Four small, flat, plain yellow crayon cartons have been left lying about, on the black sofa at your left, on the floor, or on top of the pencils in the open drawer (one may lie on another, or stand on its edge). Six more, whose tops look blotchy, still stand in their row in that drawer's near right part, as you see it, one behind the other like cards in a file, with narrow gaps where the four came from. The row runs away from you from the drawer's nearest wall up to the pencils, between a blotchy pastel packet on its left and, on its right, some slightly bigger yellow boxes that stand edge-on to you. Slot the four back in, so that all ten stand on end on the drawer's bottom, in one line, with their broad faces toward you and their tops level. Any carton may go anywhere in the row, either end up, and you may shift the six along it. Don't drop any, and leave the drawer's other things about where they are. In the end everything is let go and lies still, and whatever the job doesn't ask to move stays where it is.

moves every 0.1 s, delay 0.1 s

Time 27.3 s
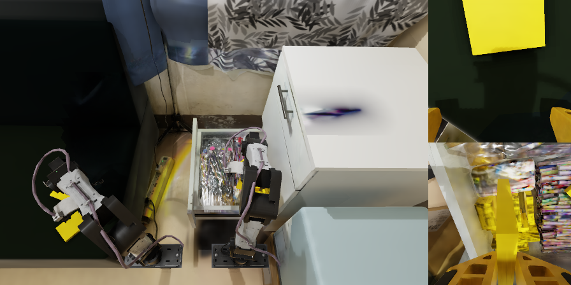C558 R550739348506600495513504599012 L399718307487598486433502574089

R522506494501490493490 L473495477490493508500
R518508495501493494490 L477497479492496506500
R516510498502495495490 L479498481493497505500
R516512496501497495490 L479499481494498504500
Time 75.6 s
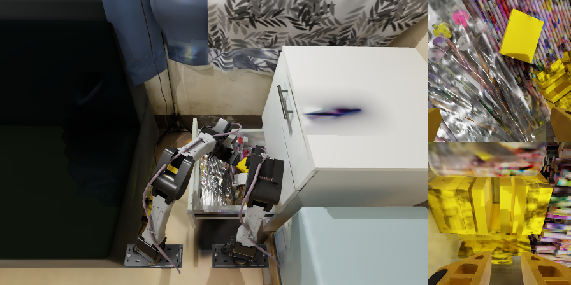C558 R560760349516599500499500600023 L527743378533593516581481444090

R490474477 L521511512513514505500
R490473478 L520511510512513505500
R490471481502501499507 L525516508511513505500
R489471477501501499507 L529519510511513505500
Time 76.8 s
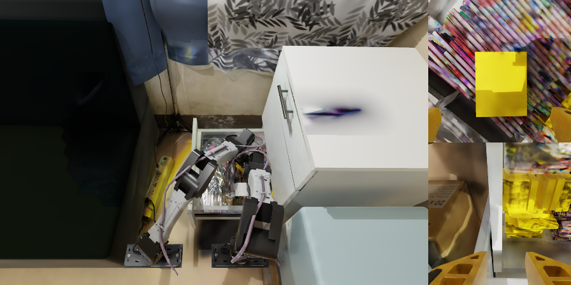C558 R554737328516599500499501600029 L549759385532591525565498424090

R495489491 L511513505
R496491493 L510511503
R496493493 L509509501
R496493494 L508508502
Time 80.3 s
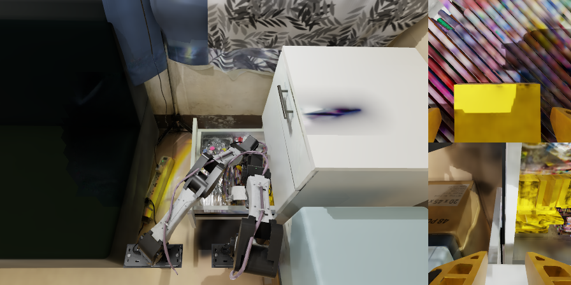C558 R552732323516599500500500600029 L556774389533590528565500424090

L497506496
L497506496
L497506496
L497506496498500501460
L497506497498500501460
L497505497499500501478
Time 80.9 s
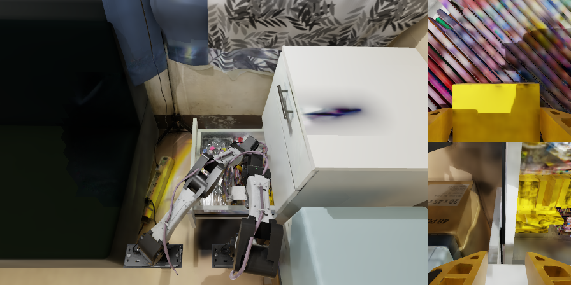C558 R552732323516599500500500600029 L556774389532590528565500424059

L497505498499500501489
L497505497499500501489
L497504497499500501489
R504504503500499500522 L497504497
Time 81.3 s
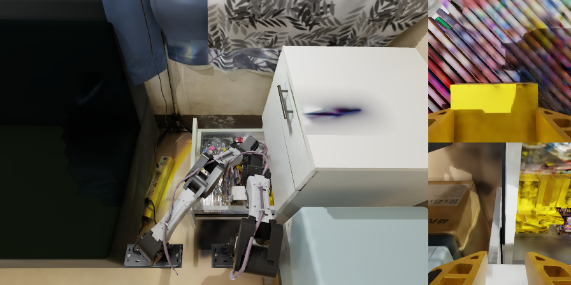C558 R552732323516599500500500600029 L556774389532590528565500424059

R509509504500499500522 L497504497
R516515504501498497510 L498504497
R521521501500497494500 L497504498
R521525494499495492500 L499489499
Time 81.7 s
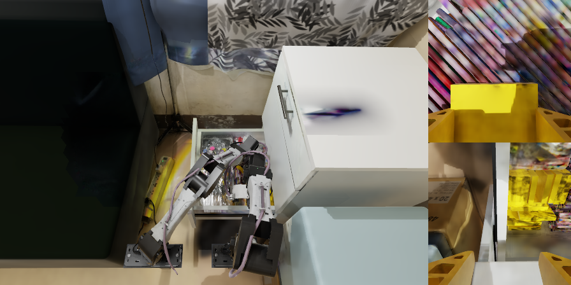C558 R555733327519598506498494600050 L556774389532590528565500424059

R519525491498494491500 L499474500500500500490
R513519490497495493500 L501473502
R505513492498496493500 L503462504
R499510497500496491500 L504451505503500497490
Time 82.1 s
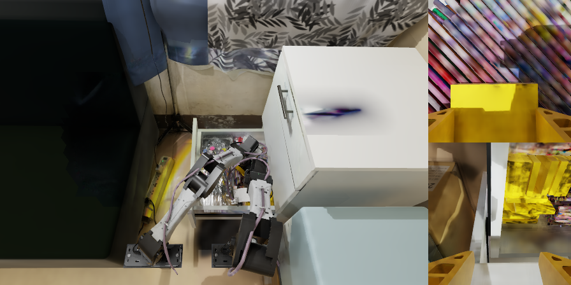C558 R559738327527596509492493599050 L554774387530592525565499424059

R492506499503495490500 L506438507504500496490
R488502499504496490500 L509429510506500495490
R487498498506498490500 L512418514508500494490
R494500498504501493500 L514424518509500492490
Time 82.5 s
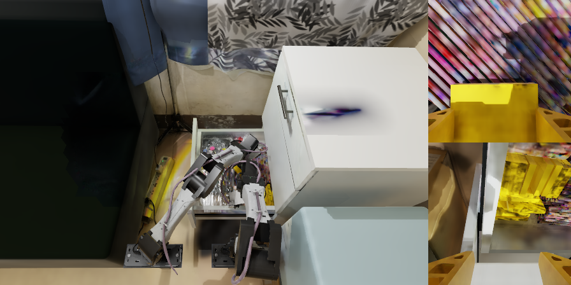C558 R555738329535592516480490598050 L551769383525595519565498424059

R500503496502503495500 L517433521511500491490
R498502496503502495500 L516429518510500492490
R491501498506500493500 L502435507504498493490
R487498499508499492500 L493435500501495491490
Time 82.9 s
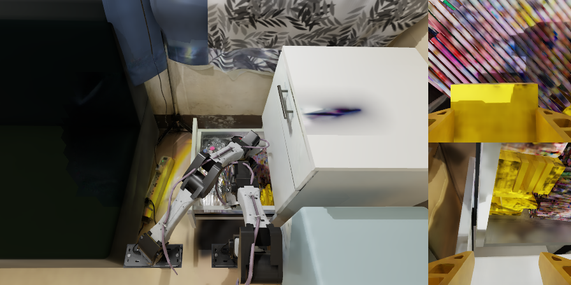C558 R552736329539589522477486596050 L551763383524595519565498424059

R488497500509499492500 L490438497497491489490
R488497501510499492500 L492445494491489488490
R490497500511500492500 L495454493488488487490
R490496500511500492500 L494458495487487486490
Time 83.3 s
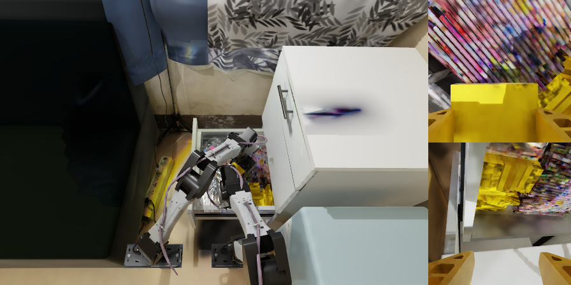C558 R546734331543583534469478593050 L546756377525596511572489432059

R491496500511500493500 L493457495486485486490
R491496501512500494500 L493454494486485486490
R491496502513500494500 L494453494487485486490
R491496502513500495500 L494454494487484486490
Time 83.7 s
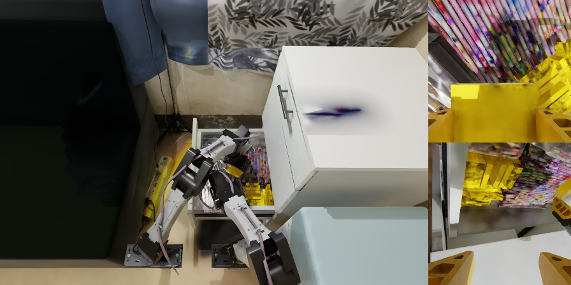C558 R540731333545576546462469587050 L540754372529596496581474447059

R491496502513500495500 L494456494486484487490
R492495502513500496500 L493457493485484487490
R492495502513500496500 L493458493486484487490
R492495503514500497500 L493458493486483487490
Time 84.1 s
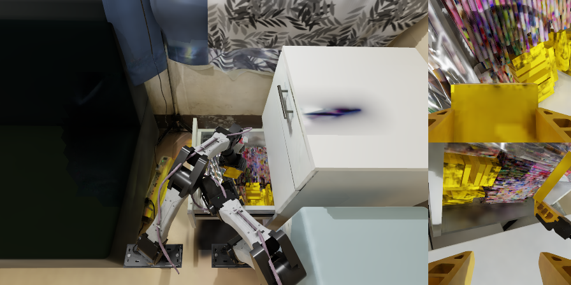C558 R534728335545568558456460580050 L535752367534592483587462467059

R490495504514499498500 L493457493486483488490
R490495504514499498500 L494458493486483488490
R486494505511500498500 L494459494487484488490
R485495506509501498500 L495460495488485488490
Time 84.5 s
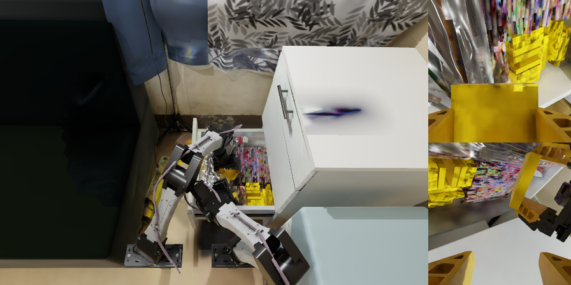C558 R528725337541559569452450572050 L530750361541587472589455490059

R487495507507502498500 L498462498492488489490
R488492511507503500500 L498462499495490490490
R490492512506503501500 L498463498498492491490
R492495511505503501500 L498463499499493491490
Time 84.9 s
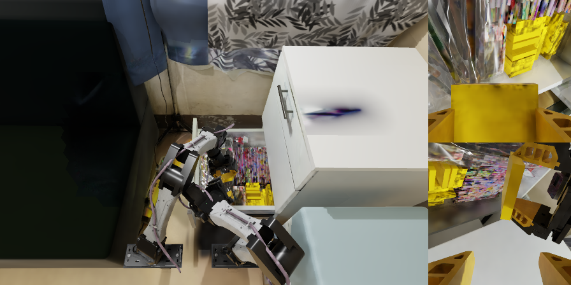C558 R524725338542556571450449570050 L527748357546582466588453505059

R493496509504502501500 L499464501501494491490
R493497508503502501500 L499466504502495491490
R493497508503502501500 L500467504502496492490
R493498508503502501500 L500467505502496492490
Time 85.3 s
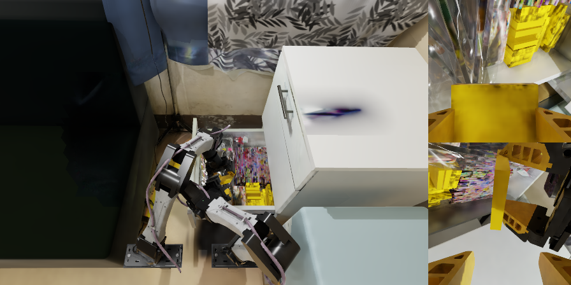C558 R522724340542556571450448570050 L524746354548580464588453511059

R494498508503502501500 L500468505503496492490
R495498507503502501500 L500468506503496492490
R496497506503502501500 L502469508504497492490
R497498505503502501500 L504470510505497492490
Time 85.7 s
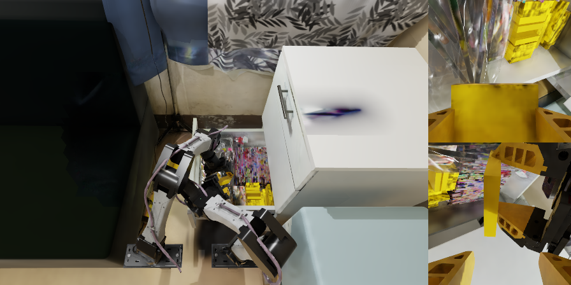C558 R520724341542556571451448570050 L523746352549579463587453513059

R498498504503502501500 L505470510505498492490
R499498504503502501500 L505470510505498493490
R499498504503502501500 L505470511506498493490
R499499503 L505474510505498494490
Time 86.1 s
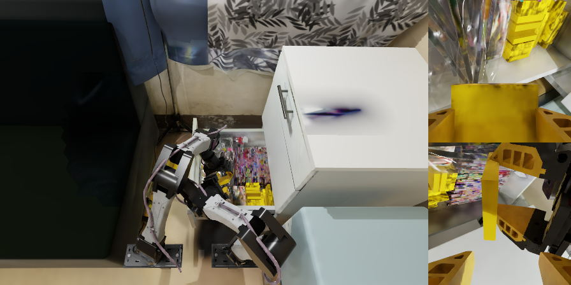C558 R520724342543555572451447569050 L523743353551578465586450514059

R500499502 L504482508503499495490
L503491505502499497490
L502497503
L501499502
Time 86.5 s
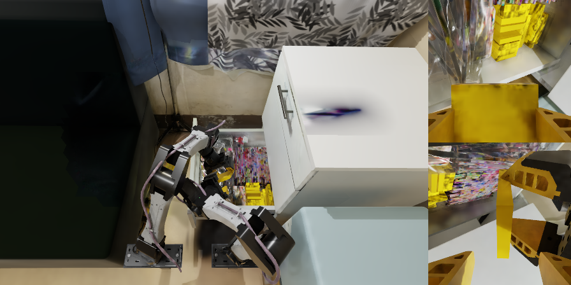C558 R520724342543554572452446569050 L524738354555577467583447514059

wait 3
R502504502499499500500
R504508504499499501500
R507515507497498499500
R513524508494498497500
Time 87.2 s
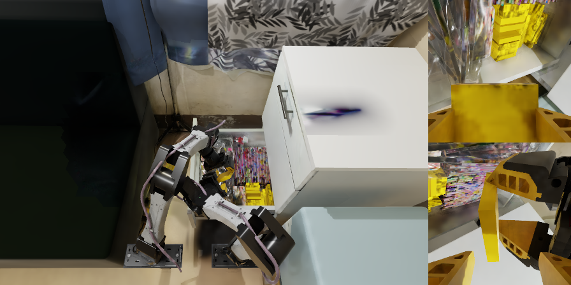C558 R518722346541552575456439566050 L524738355555577467583447514059

R513525502492497495500
R510522494490496494500
R509520491490497495500 L499500497
R509520490491498496500 L499500496
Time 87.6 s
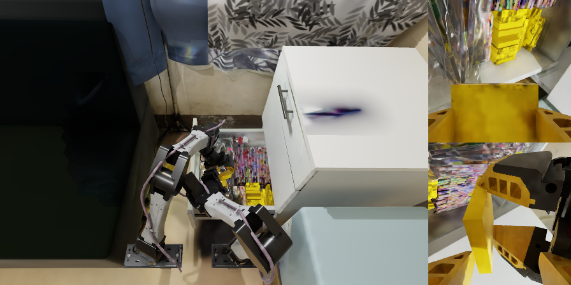C558 R519724349540551576454439565050 L524738356555578469583446512059

R509519490492499496500 L499500497
R510519490492499497500 L499500497
R509518491492499497500 L500499497
R509518491492499497500 L500499497
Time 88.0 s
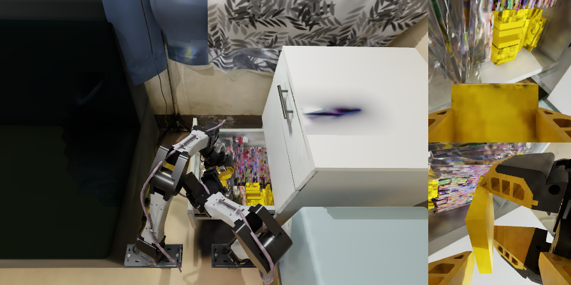C558 R521726348541553574454442567050 L524738354554577467584447514059

R504512493495499498460 L502500502
R502505496497499499460 L501501503
R501502498499499499470 L500501502
R500500499500499500487
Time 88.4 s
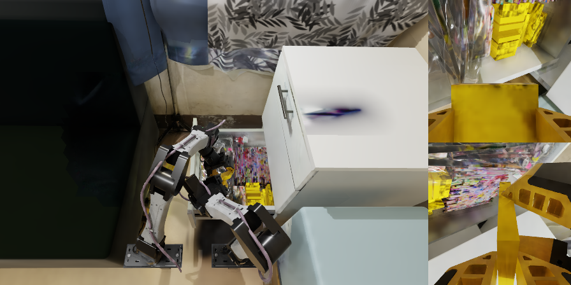C558 R522729346541555572452445569012 L524738354555577467583446514059

R501500499500500500488
R501500499500500500489
R500501499500500500489
R500500499 L500502501500500501532
L500502501500500501532
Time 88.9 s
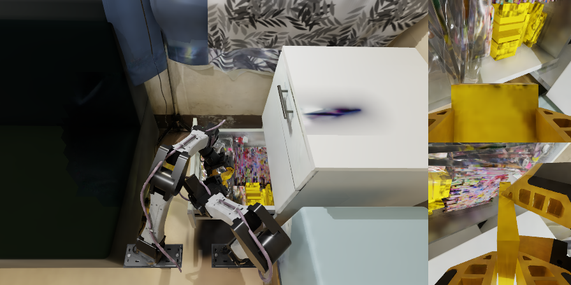C558 R522729346542555572452446569012 L524738354555577467583446514071

L500502501500500501519
R499496503
R499496503
R499496503
R499493495503500501490 L496494505501500500500
R499490488504500502490 L491487510502500500500
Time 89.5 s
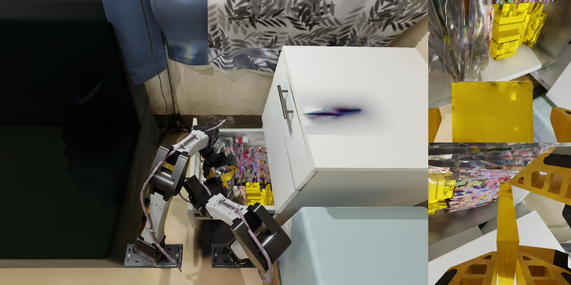C558 R522730345541556572451447570012 L524737355555577468583446514090

R514493489501502504490 L486482512
R530499493498504505490 L481480511
R526502496497504503490 L486486507
R520502502492502505490 L491491505503502500500
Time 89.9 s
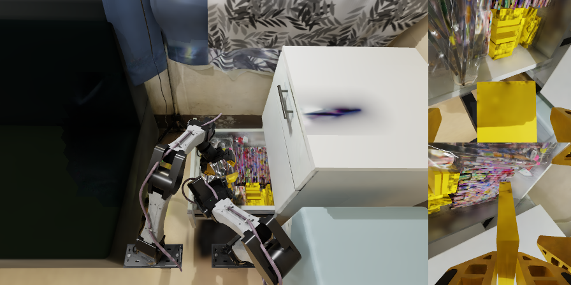C558 R529727343542557570457445571012 L520731359556577469583446515090

R518500508487503509490 L494494501502502500500
R518502508486503510490 L494495500
R508501511489501511490 L494495500
R504506508490499510490 L494495500
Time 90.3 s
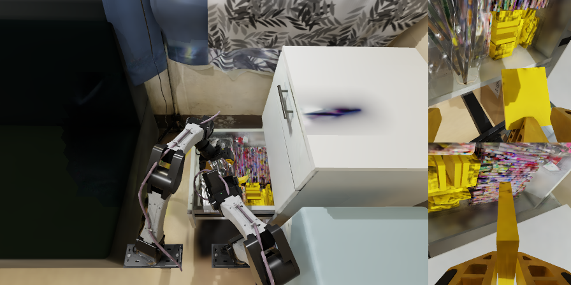C558 R538729343543569558466452581012 L520731359556577469583446514090

R505509506488500508490 L494495500
R511511507486502510490 L492494500
R517510510485504512490 L491494500500501501500
R519511511484504514490 L490494499
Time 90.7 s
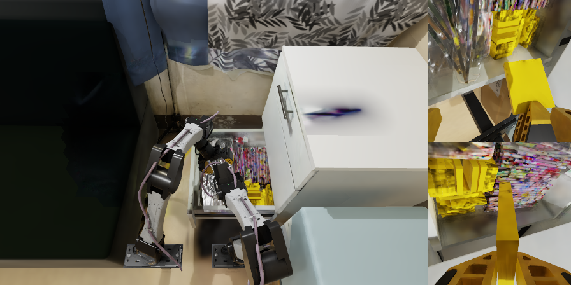C558 R544733343541580543476464590012 L519730359556577468583446514090

R518513511483504515490 L490495500
R516515512483503516490 L489497499500501501500
R515517512484504517490 L488497498
R514518513485504517490 L487496499
